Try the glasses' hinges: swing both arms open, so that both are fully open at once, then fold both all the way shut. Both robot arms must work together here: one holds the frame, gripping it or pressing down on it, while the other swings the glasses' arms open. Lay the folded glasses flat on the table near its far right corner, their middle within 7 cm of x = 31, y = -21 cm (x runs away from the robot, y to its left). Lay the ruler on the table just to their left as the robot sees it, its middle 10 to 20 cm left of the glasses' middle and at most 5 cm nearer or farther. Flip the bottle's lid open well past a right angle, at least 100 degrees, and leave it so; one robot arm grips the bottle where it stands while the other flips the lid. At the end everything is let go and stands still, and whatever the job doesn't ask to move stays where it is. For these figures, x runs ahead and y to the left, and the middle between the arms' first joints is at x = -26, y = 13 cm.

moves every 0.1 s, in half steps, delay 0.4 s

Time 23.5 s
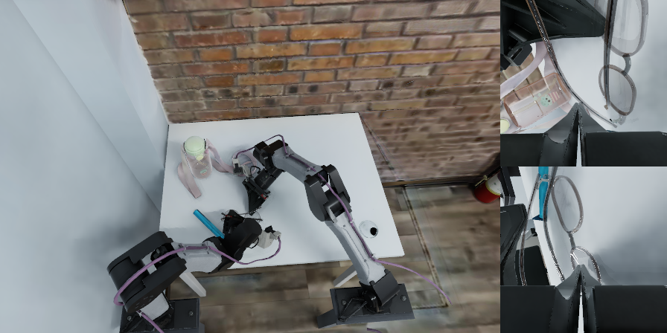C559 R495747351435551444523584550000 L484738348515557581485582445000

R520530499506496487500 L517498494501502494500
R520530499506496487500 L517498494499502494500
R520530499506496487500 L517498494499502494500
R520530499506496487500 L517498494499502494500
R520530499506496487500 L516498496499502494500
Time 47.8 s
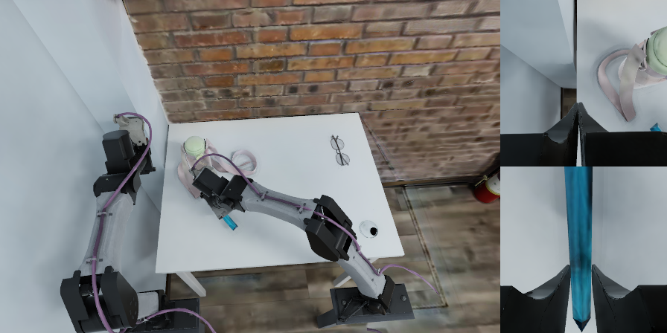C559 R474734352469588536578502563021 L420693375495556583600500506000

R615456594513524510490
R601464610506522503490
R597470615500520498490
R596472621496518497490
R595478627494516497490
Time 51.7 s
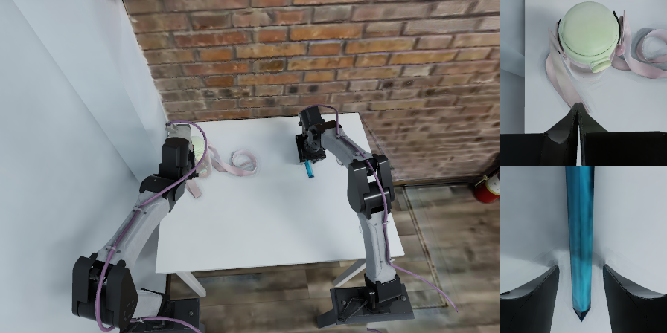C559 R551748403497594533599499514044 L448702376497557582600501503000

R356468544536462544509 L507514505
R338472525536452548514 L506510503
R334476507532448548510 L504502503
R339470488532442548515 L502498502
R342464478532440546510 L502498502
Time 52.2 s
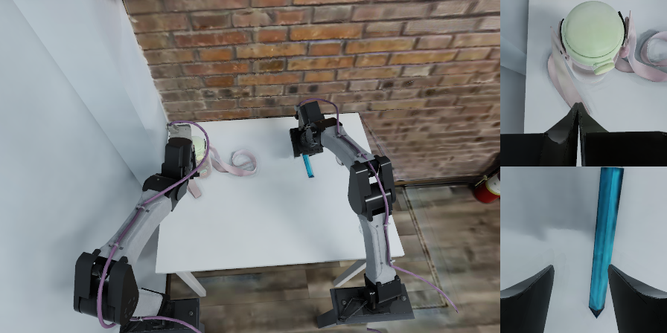C559 R541741409483588544597508523056 L448704376494558581600502506000

R351466454532436542513 L500496502
R356464442533434540508
R367470422533434538506
R376472409533432534500
R388462399536434532500
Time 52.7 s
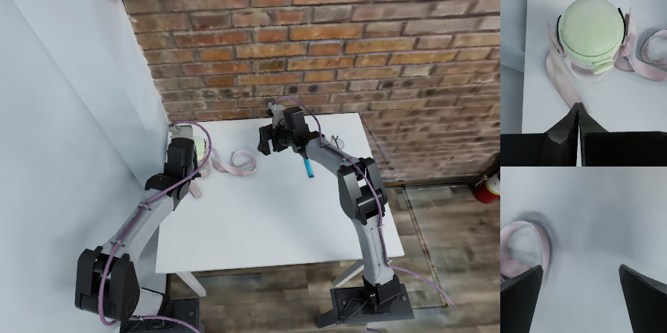C559 R508734415440558555577524559078 L449705376493559581600502507000

R398450396540434531500
R416456412533446522500
R430470428524458515500
R454478457513474508500 L502484504504500498500
R471470479509486505500 L502472504508500497500
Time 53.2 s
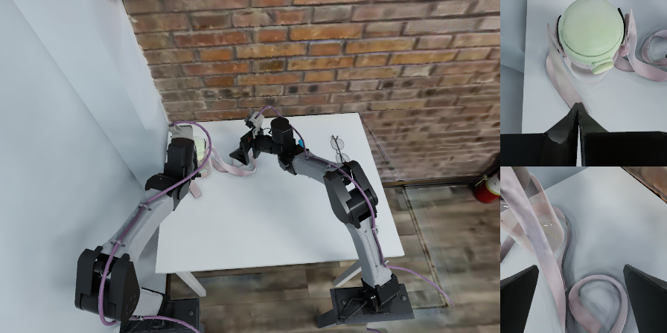C559 R481722403409519536539514591086 L449705376493559581600502507000

R485466496507494505500 L502474504508500497500
R491464505507498505500 L500480502506500497500
R490470503504500503500 L500480500
R490470503504500503500 L500480500
R491470505506500503500 L500480500
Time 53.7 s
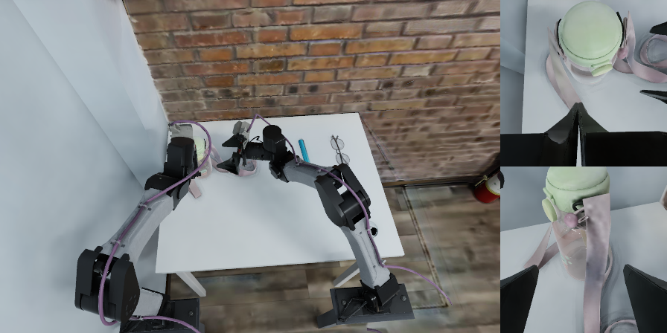C559 R471717392402508516517505598086 L449704377493558581600502507000

R491470505506500503500 L500480500
R492476503 L500482500
R496486501 L500484500
R498492500 L500486500
R500490502 L500492500
R500490502
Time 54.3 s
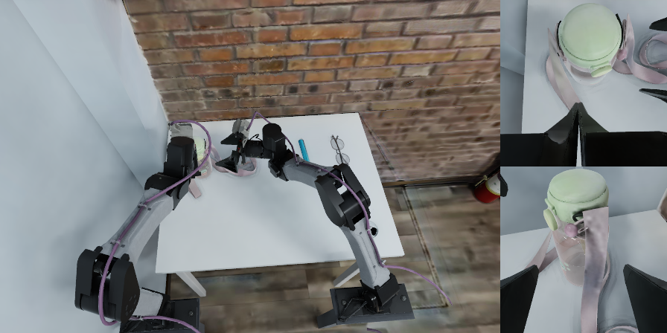C559 R470715393401506516516502599086 L449704377493558582600501507000

R500492500
R500494500
R500494500
R500494500
R500494500
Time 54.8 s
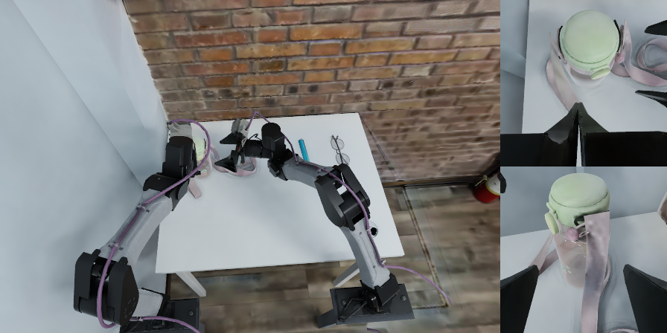C559 R469714393401506516516502599086 L449701377494556583600501507000

R500494500
R500494500
R500494500
R502494500
R500494500
R500494500
R496504501
R490516499
R476536501
R464560503
R454576506
R451594510491502495500
R451582512491504495500
R454564516491506495500
R457554513491506495500
R460550515491506495500
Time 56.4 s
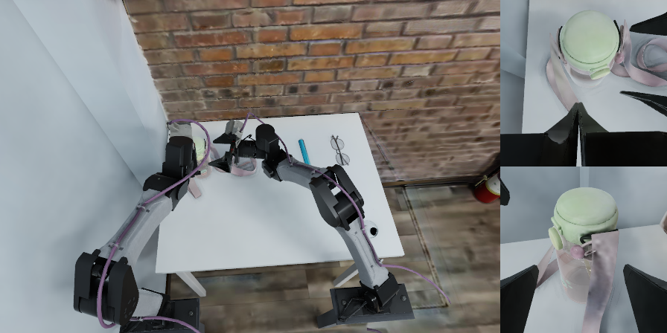C559 R463715392401503513513499599086 L449701377494556583600501507000

R465556512491506495500
R469560512491506495500
R479564511489504493500
R485562510489504493500
R493562507491504493500
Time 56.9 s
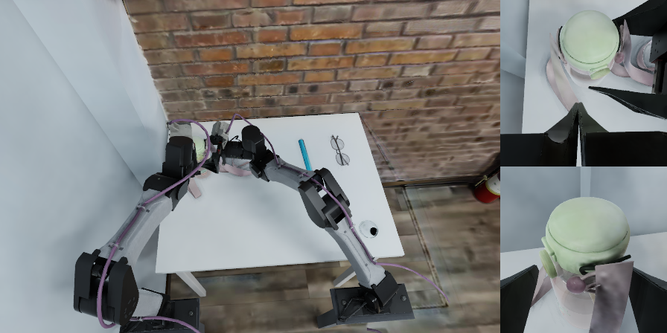C559 R453716394401503513513498599086 L449701377494556583600501507000

R497560504491504495500
R499562504491504495500
R499562504491504495500
R501562506491504495500
R501560506491504495500
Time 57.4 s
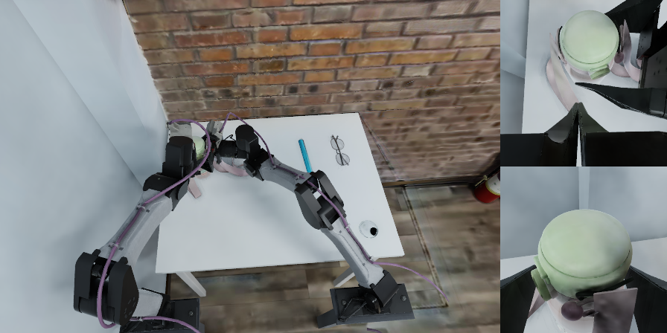C559 R449717395401503514514498599086 L449701377494556583600501507000

R500552502491502495500
R500532502494502497500
R500508500
R500496500
R500494500
R500494498
